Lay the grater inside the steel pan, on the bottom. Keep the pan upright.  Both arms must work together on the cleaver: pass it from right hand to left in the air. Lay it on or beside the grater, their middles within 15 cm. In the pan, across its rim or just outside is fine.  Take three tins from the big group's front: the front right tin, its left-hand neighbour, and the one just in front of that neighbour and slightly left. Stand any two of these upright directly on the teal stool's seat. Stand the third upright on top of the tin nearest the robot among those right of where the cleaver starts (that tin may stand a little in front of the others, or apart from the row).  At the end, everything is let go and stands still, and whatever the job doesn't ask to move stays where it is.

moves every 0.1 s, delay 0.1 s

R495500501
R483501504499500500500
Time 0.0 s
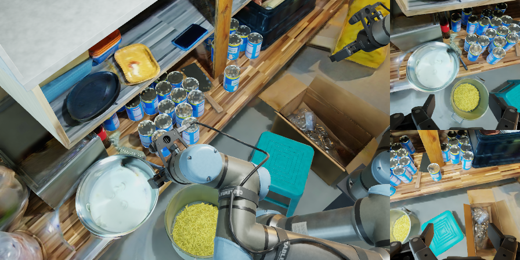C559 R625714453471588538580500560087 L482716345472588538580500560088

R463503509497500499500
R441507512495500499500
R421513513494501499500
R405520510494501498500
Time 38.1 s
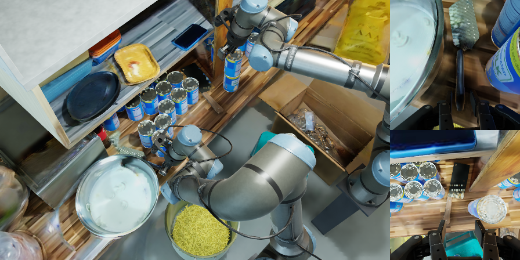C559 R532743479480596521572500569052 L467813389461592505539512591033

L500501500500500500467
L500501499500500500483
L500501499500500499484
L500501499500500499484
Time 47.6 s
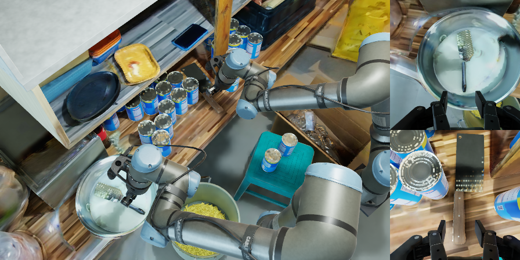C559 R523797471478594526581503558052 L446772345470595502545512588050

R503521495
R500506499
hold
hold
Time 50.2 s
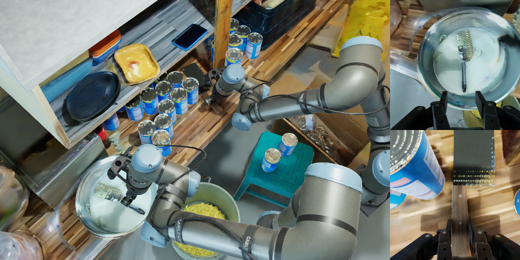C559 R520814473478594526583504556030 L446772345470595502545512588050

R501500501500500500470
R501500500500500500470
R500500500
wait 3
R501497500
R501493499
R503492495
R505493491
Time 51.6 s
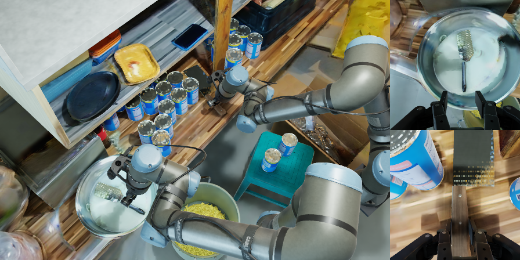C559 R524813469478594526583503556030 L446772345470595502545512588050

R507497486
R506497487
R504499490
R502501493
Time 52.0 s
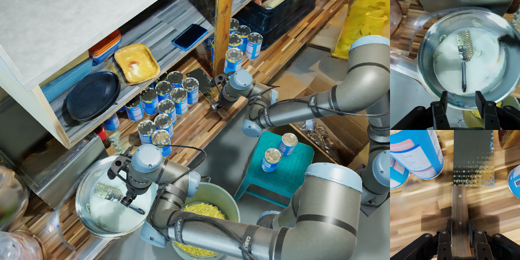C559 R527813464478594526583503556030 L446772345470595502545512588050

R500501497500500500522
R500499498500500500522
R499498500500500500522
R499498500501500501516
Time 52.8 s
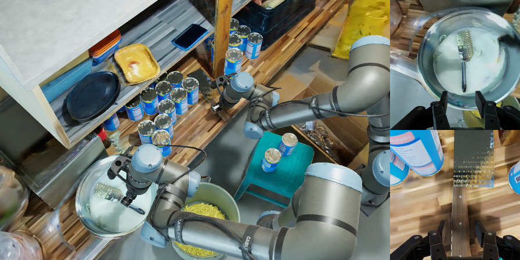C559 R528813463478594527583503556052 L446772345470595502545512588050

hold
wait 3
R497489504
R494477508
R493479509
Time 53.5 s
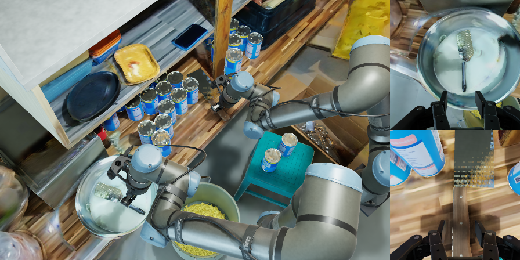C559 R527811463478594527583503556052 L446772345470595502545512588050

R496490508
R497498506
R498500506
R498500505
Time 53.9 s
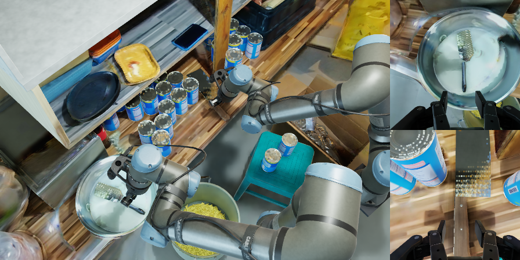C559 R525806466478594527583504556052 L446772345470595502545512588050

R498501505
R498500504
R498501504
R499501503
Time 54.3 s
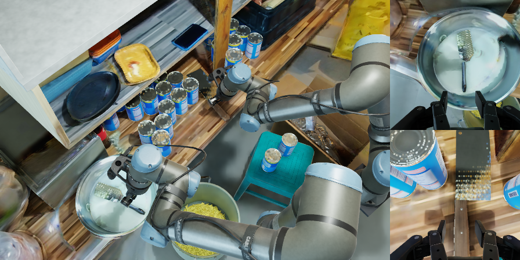C559 R524806467478594527583504556052 L446772345470595502545512588050

R499501503
R499501503
R499501504
R499501503
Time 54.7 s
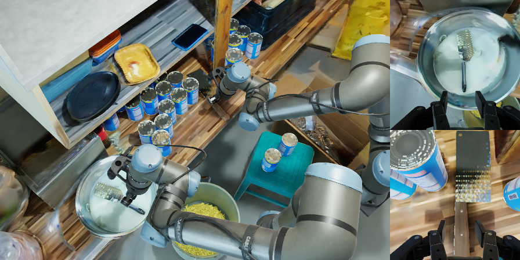C559 R524805468478594527583504556052 L446772345470595502545512588050

R499501503
R499501503
R499501503
R500501503
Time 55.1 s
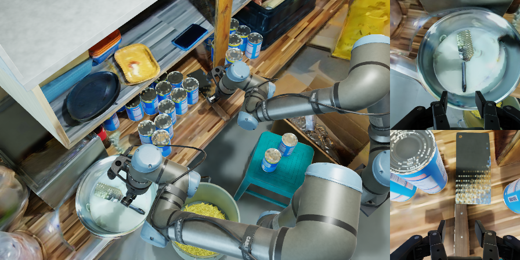C559 R523805469478594527583504556052 L446772345470595502545512588050

R499501503
R499501503
R499501503
R500501502
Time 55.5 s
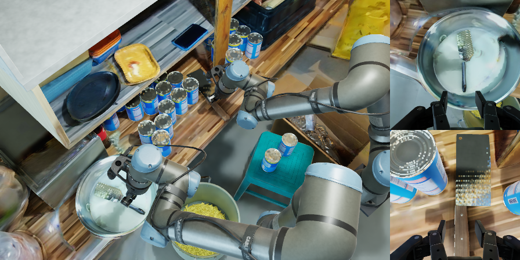C559 R522805470478594527583504556052 L446772345470595502545512588050

R501502501
R501502500
R501502501
hold
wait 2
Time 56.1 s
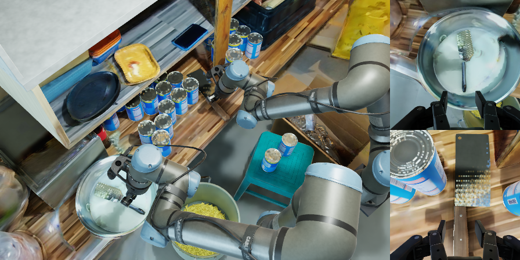C559 R523805470478594527583503556052 L446772345470595502545512588050

hold
R499504501
R498509503
R498512504499501500500
R498512505
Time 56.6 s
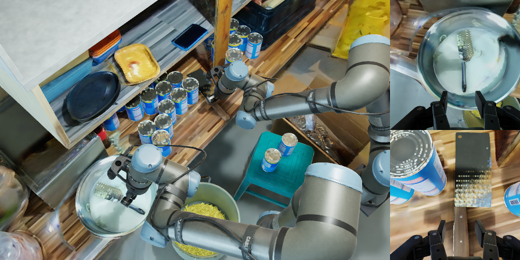C559 R522807471478594527583503556052 L446772345470595502545512588050

R498512505
R498512505
R498510504
R499508503
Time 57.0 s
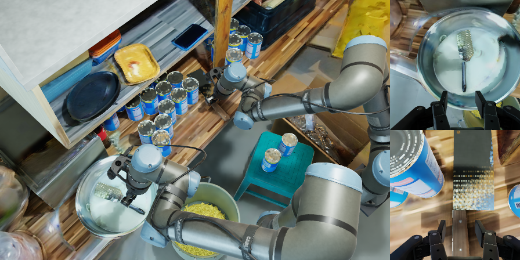C559 R522812472478594526583504555052 L446772345470595502545512588050

R498507503
R499506503
R499504502500500499460
R500501501500500499460
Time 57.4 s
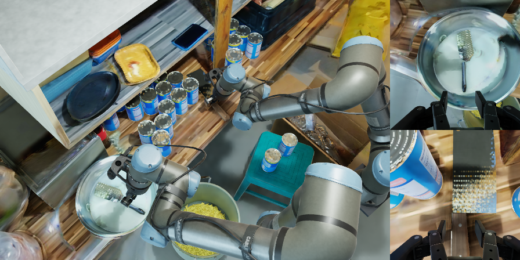C559 R521814473478594526583504555051 L446772345470595502545512588050

R500500500500500499460
R500500500500500500464
R500500499500500500473
R500500499500500500473
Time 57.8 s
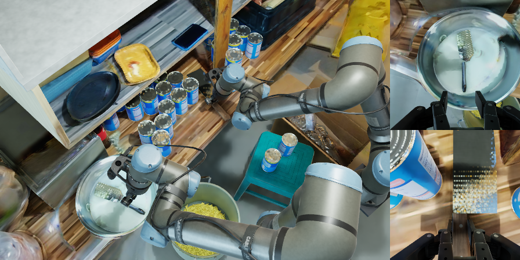C559 R521814474479594526583503555026 L446772345470595502545512588050

R500500500500500500473
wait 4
R503491495
R507481490
R515470476
R521466467
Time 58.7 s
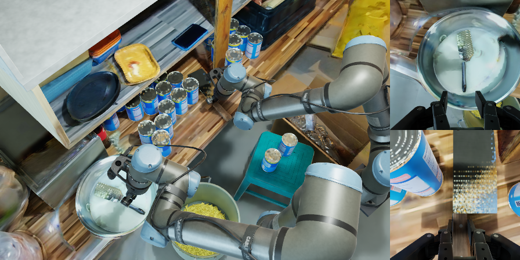C559 R523811471479594526583503555026 L446772345470595502545512588050

R526464460
R526464461
R526464461
R526464460
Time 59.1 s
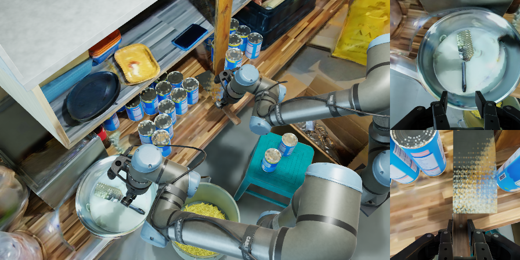C559 R532798457479594526583503555026 L446772345470595502545512588050

R522470467
R518475473
R509487487
R503493494
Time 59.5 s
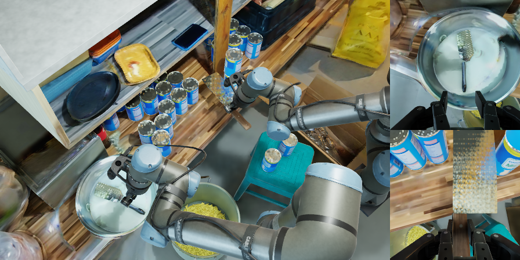C559 R540789446479594526583503555026 L446772345470595502545512588050

hold
hold
R497497499500501500490
R491493495500504500490
R483487489499507499490
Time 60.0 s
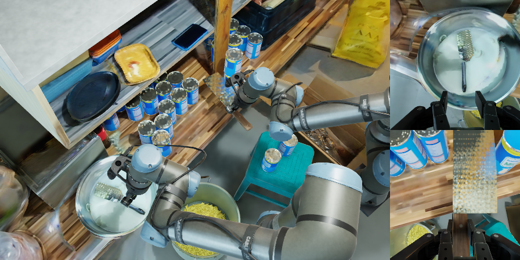C559 R540787444480594526584503555026 L446772345470595502545512588050

R475480482498511499490
R469473476498514498490
R466467470499517498490
R467462465499518498490
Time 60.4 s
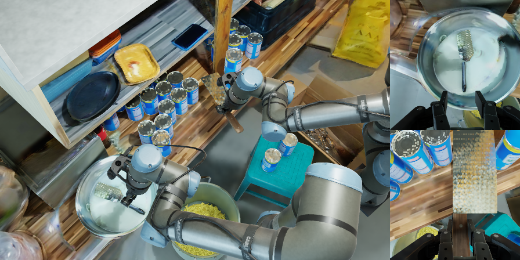C559 R531780438485595527591502542026 L446772345470595502545512588050

R469458462500519499490
R472456460501519499490
R476456459502518499490
R481457461502517499490
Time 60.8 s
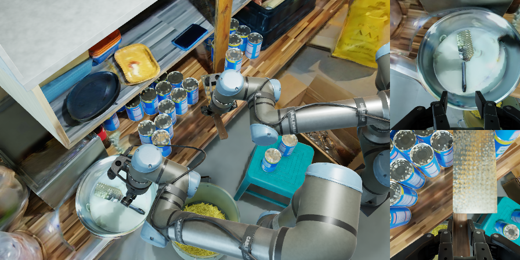C559 R520765424494595530598500519026 L446772345470595502545512588050

R486461464503515500490
R490466470503513500490
R494475477503509500490
R496484486501506500490
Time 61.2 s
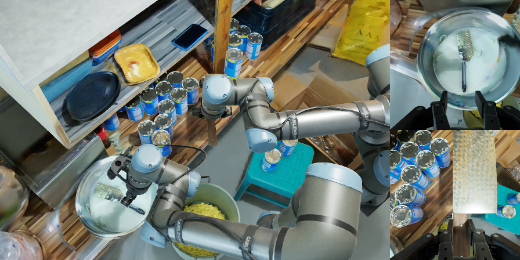C559 R515751411500594533600499501026 L446772345470595502545512588050

R498493494
R499498499
hold
hold
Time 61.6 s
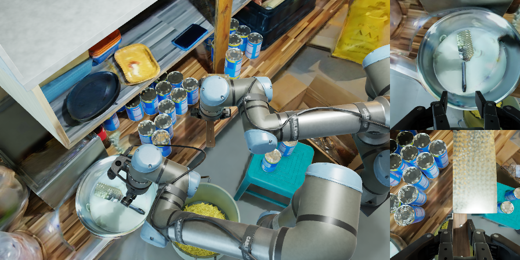C559 R514748409501594534600499497026 L446772345470595502545512588050

hold
L502499503501501500500
L510496512504506500500
L521492526509512500500
L532486539513519500500
L542480549517525501500
L552474556519530503500
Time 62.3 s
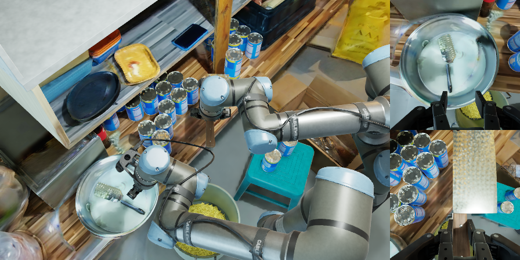C559 R514748409501594534600499497026 L454768355472594518559502580050

L561468559521532505500
L567463558522534507500
L571458553524534509500
L573457547524533511500
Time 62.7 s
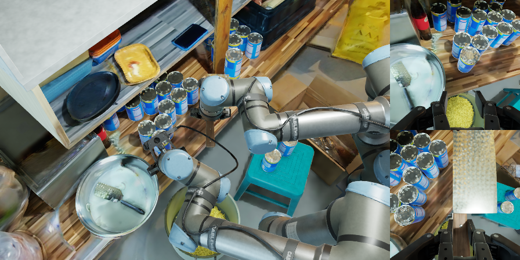C559 R514748409501594534600499497026 L477757376481583552587489549050

L571457539522531511500
L566460531520527511500
L557465522517523510500
L545473515514517508500
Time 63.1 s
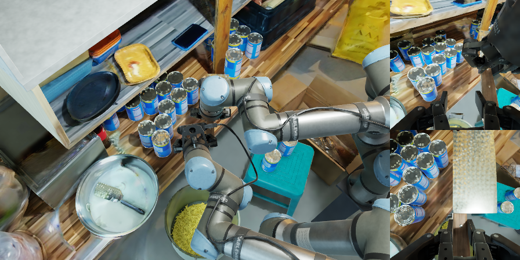C559 R514748409501594534600499497026 L502741390496563577599494510050

L528483508509511506500
L512493503504504502500
L503499501
hold
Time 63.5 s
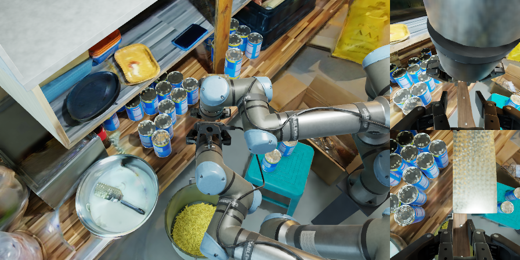C559 R514748409501594534600499497026 L512736393503555584600499497050

hold
hold
hold
L501505503
L502510505
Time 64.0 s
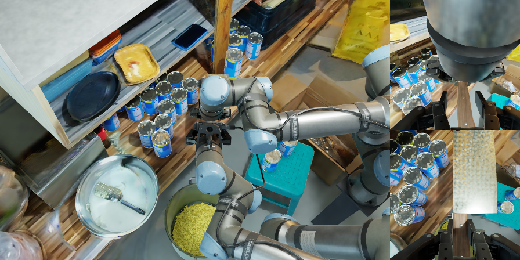C559 R514748409501594534600499497026 L512736393503555584600499497050

L503514507
L502512506
L502511506
L502510506
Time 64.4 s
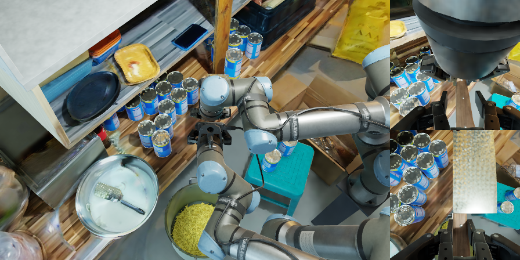C559 R514748409501594534600499497026 L512740395503555584600499497050

L502510506
L501507504
L501506504
L501506504
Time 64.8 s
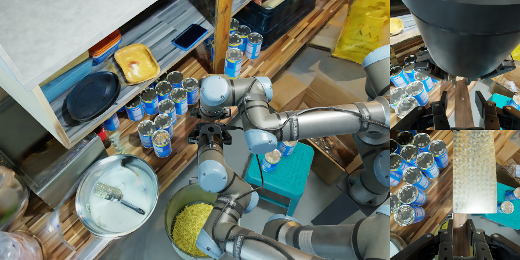C559 R514748409501594534600499497026 L513743397503555584600499497050

L501507505
L500506504
L501505504
L501505503
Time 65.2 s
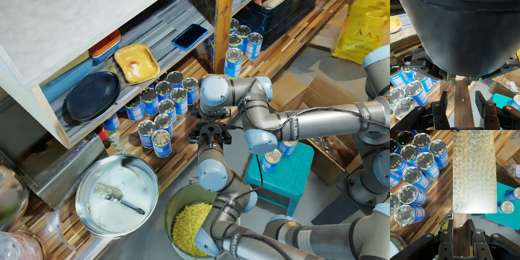C559 R514748409501594534600499497026 L513745399503555584600499497050

L501505503
L500505503
L500504503
L500504502
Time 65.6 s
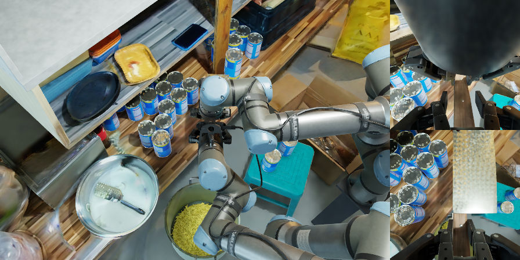C559 R514748409501594534600499497026 L513747400503555584600499497050

L501503502
L501503502
L501503502
L500502501
